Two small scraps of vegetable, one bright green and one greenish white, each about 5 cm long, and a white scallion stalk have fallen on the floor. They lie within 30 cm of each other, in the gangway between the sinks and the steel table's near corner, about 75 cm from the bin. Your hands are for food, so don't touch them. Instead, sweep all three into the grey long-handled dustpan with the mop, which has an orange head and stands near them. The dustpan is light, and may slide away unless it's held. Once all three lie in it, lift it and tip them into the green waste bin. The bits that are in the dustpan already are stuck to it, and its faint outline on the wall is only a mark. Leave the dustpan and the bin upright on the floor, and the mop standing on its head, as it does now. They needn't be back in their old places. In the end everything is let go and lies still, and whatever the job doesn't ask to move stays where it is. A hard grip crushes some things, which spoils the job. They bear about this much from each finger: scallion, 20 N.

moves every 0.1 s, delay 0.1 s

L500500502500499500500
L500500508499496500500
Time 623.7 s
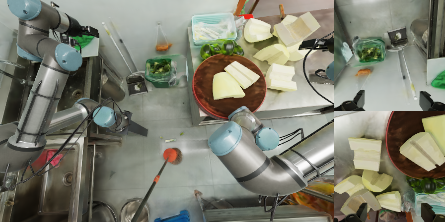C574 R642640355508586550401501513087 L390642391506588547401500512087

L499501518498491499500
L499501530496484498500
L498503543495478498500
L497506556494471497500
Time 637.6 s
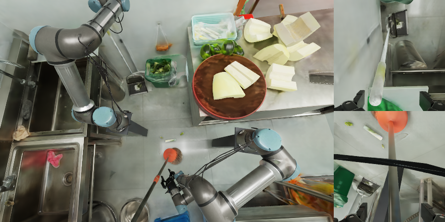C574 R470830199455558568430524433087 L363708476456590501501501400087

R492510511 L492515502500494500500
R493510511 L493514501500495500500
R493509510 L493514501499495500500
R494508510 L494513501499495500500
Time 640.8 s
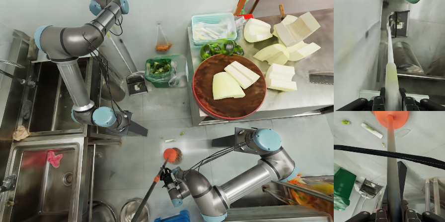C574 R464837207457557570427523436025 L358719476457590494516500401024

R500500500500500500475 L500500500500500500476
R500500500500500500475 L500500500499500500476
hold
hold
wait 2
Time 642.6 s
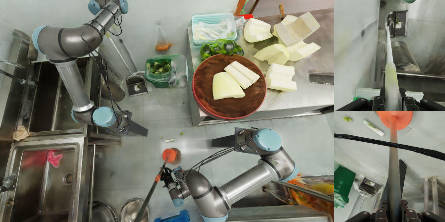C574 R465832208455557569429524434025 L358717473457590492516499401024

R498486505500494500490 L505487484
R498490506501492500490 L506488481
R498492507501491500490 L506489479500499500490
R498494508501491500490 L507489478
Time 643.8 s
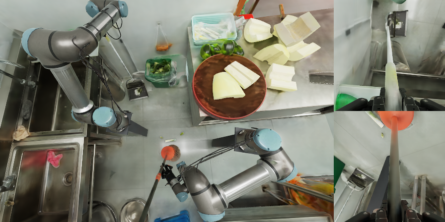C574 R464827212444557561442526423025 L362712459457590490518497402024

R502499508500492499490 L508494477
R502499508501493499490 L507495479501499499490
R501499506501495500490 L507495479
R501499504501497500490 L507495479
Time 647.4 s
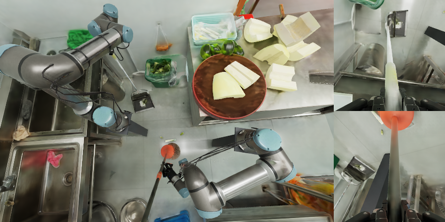C574 R465827215440557556449527418025 L380710416458590487524497403024

L505498493
L504498494
L504498494
L504497495
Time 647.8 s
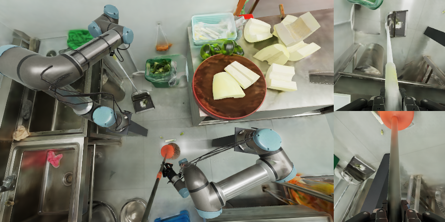C574 R465827215440557556449527418025 L381710414458590487524497403024

L504497496
L503497496
L503497496
L503497496
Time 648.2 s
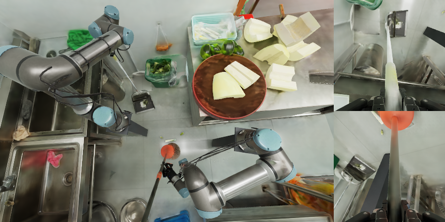C574 R465827215440557556449527418025 L382710413458590487524497403024

L503497496500499500490
L503498497
L503498497
L503498497
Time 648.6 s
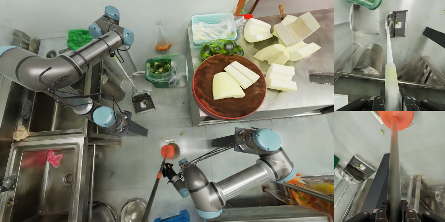C574 R465827215440557556449527418025 L382710412458590487524497403024

L503497497
L503497496
L503497497
L502497498
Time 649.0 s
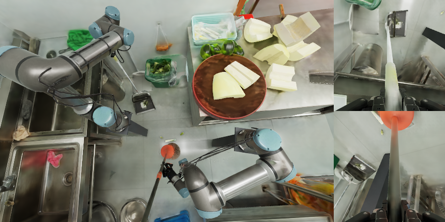C574 R465827215440557556449527418025 L383710412458590487525497403024

L501498499
L501498499
L501498500
hold
hold
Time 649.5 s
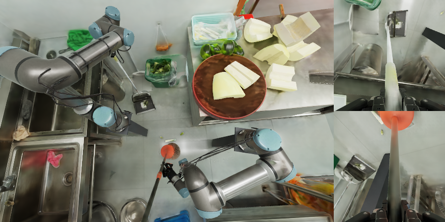C574 R465827215440557556449527418025 L383710411458590487524497403024

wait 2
L506500499
L522501496500501499490
L546501489501502498490
L574502479501503498490
L600503465500504497490
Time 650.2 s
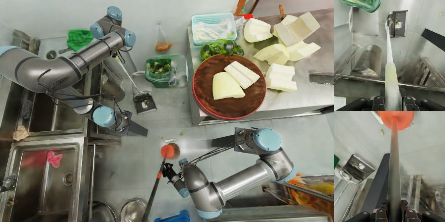C574 R465827215440557556449527418025 L388709410458590488524498403024

L621505448500504497490
L598504454499503498490
L605504440499503498490
L607503426499504499490
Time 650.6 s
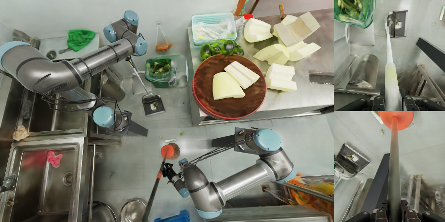C574 R465827215440557556449527418025 L414710401460591489521497402024

L584502438499503500490
L588501423499504500490
L585501411499504501490
L584500398499504502490
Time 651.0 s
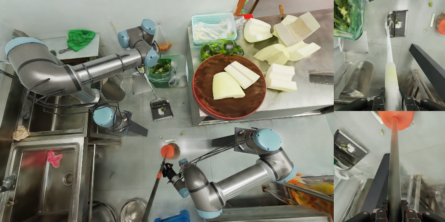C574 R465827215440557556449527418025 L437711386460591490518497402024

L564500417499503502490
L555500415499503503490
L544499420499503503490
L536499426499502503490
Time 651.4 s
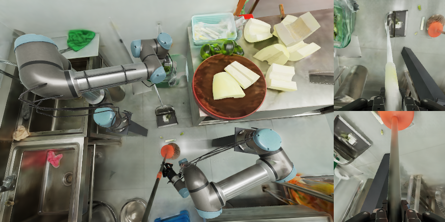C574 R465827215440557556449527418025 L455710365459591490515496401024

L527499440499502502490
L517500459
L509500475
L504501487
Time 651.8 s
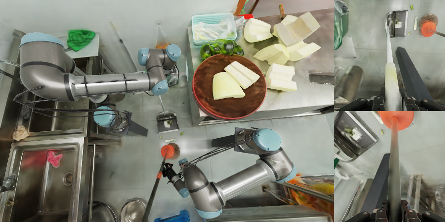C574 R465827215440557556449527418025 L463710350457590490513496401024

L501501493
L500501497
hold
hold
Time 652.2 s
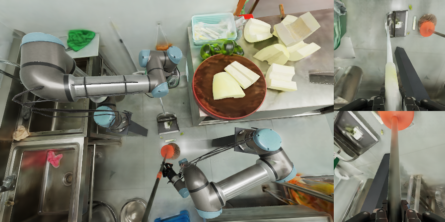C574 R465827215440557556449527418025 L463710347457590490513496401024

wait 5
R500505501 L499506501
R499510501 L498512501
R499514502 L497517502501500501490
R500519503501500499490 L497521502
R500521503 L497523502
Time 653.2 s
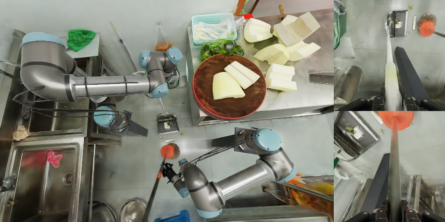C574 R464829215440557556449527418025 L463712347457590490513496401024

R500518502 L497520502
R500517506 L498518501
R500517509 L499517501
R499513515 L500513501
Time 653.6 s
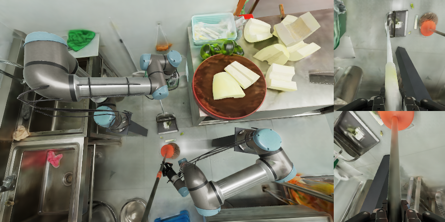C574 R464833216440557556449528418025 L462717348456589491513496401024

R499510519 L500510501
R498506522 L500508501
R498504524 L500506500
R498503525 L500505500
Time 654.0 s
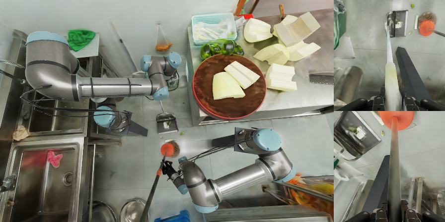C574 R463835219440557557449528418025 L462720348456589491513496401024

R499503523 L500505500
R499503523 L500505499
R499503523 L500504499
R499503524 L500504499
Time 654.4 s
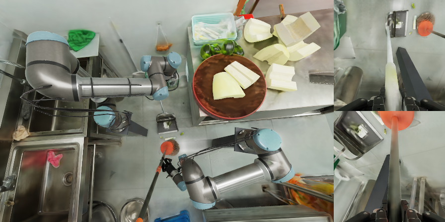C574 R462835225440557557449528418025 L462720348456589491513497401024

R499502525 L501504499
R500500500 L500500500
R500500500
R501500496 L500499500
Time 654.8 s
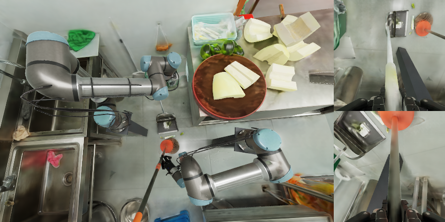C574 R462835229440557557449528418025 L462720348456589491513497401024

R500500496
R499499498
R499499499
hold
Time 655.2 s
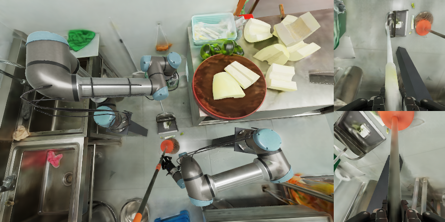C574 R462835229440557557449528418025 L462720348456589491513496401024

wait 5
R499500505
R499500511
R498501517 L500501500
R498502522
R500503523
R500503524
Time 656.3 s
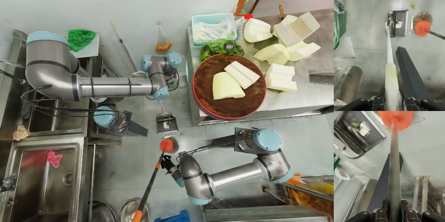C574 R461834231440556556449527418025 L462720348456589491513496401024

R501504525
R500504525
R500504526
R500504523
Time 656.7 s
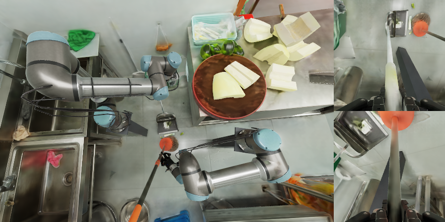C574 R460834237440556556449527418025 L462720348456589491513496401024

R500503523
R500502524
R501502521
R501502522
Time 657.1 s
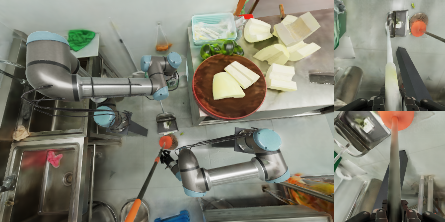C574 R459834242440556556449527418025 L462720348456589491513496401024

R501502522
R501501524
R501502520
R501502521
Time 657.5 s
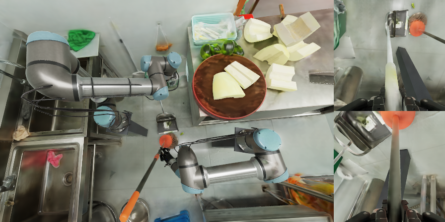C574 R458834247440556556449527418025 L462720348456589491513496401024

R500503521
R500503523
R500503525
R500503525
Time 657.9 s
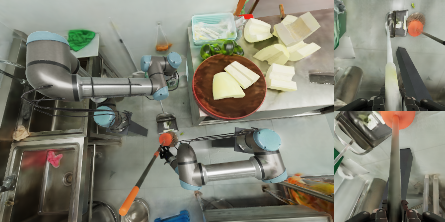C574 R458834252440556556449527418025 L462720348456589491513496401024

R500503525
R500503525
R500503526
R500503526
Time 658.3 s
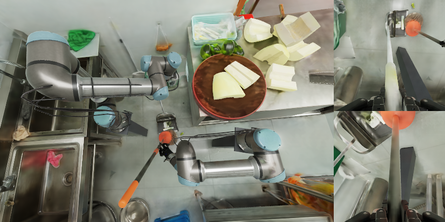C574 R457833258440556556449527418025 L462720348456589491513496401024

R500503526
R500503526
R500503525
R502500514
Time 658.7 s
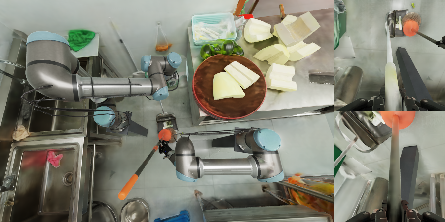C574 R456833264440556556449528418025 L462720348456589491513496401024

R504497503
R505495493
R505491486
R503489482
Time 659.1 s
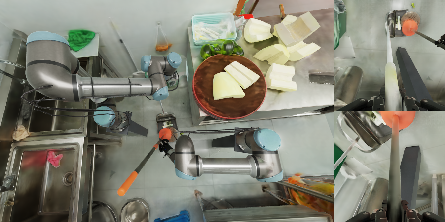C574 R456833265440557556449528418025 L462720348456589491513496401024

R504488480
R504488479
R504491484
R506492484 L501495500
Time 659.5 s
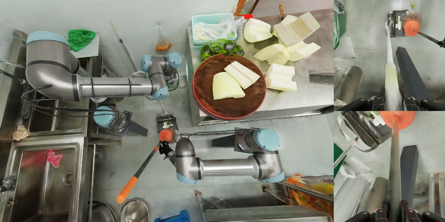C574 R457830261440557556449528418025 L462720348456589491513496401024

R508493485 L501489500500499500490
R511493484500501500490 L502483500
R512492482 L503479500500498500490
R513492481500502500490 L503477500500497499490
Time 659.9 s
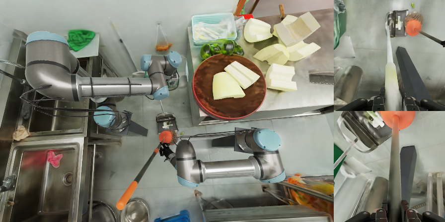C574 R458828257440557557449528418025 L462718348456589491513496401024

R514492481 L503476500500497499490
R512493484 L503479500
R515496486500502499490 L505485499500496500490
R517498488 L507490498500494500490
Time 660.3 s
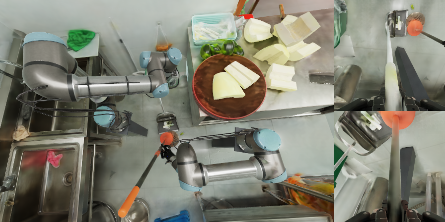C574 R461826252441557557448527419025 L463713348456589490516496401024

R520499490500503499490 L508494498500493500490
R522500490500503499490 L510497498500492500490
R524501491500504500490 L510498498500491500490
R524501491500504500490 L511499498500491500490
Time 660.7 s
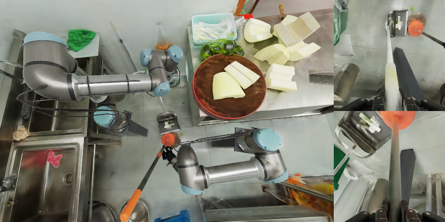C574 R465825250442557558447528420025 L465711348457589487521496402024

R520501493 L509499498500492500490
R520501493 L509500498500492500490
R520502493500503499490 L509500498500492500490
R522502493 L510500497500492500490
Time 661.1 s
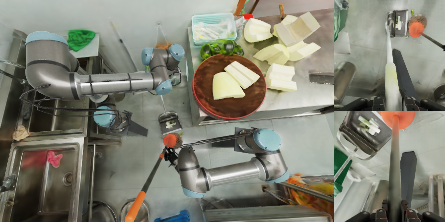C574 R470825248444557560444527422025 L467711347458589484528496404024

R524502492500503499490 L511500497500491500490
R524502492500503500490 L512500497500491500490
R525502492501503500490 L512500498500491500490
R520502494 L510500498500492500490
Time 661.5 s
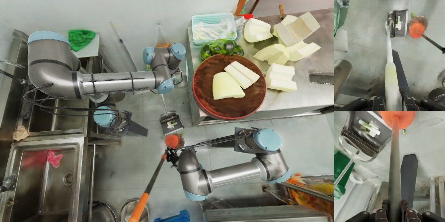C574 R476826246445557561443527423025 L469711347459589481535496406024

R521502494501503500490 L510500498500492500490
R522502494500503499490 L510500498500492500490
R524503493500503499490 L511500498500492500490
R524503493500503499490 L512500497500491500490
